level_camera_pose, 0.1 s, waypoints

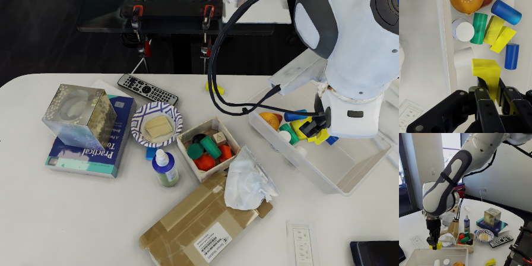R 267 510 269, 15 98 11, 79 -18 58, 15. Camera 687, 0 89 45, 100 0 0
R567628317515598511579482558015

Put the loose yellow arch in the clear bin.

R578636312514599509581483557001
